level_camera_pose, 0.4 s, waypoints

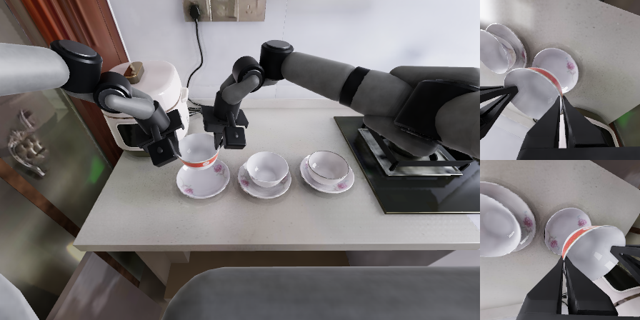R -58 364 412, -25 96 -7, -93 -27 -25, 3. L -154 362 380, 24 97 9, -91 26 -34, 4. Base. Camera 499, 0 71 70, 100 0 0
R486591353475596493407473475003 L462591345524597509409526466004 B500500500

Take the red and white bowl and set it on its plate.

R485591353474596493407473475033 L461592345523597508409525465000
